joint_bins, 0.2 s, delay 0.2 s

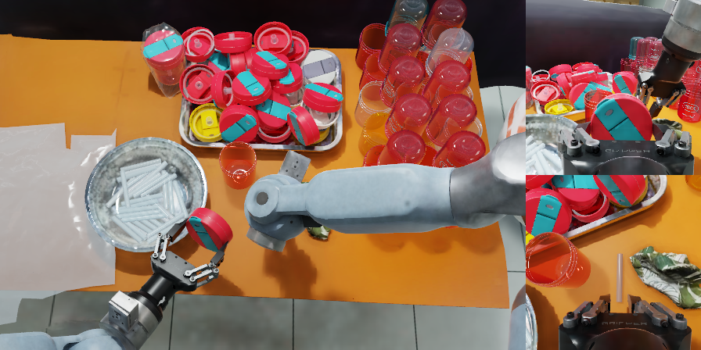R joints -164 -70 93 91 153 23 54, 466 -18 66, 34 2 -94, -39 -91 -16, 24. L joints 19 -32 79 -106 -46 -32 -37, 390 98 137, 80 -52 -31, -54 -84 3, 82. Camera 115 2 1086, 37 0 -93, -1 -100 0

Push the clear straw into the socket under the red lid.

128 128 128 127 128 127 128 60 128 128 128 128 128 128 128 174
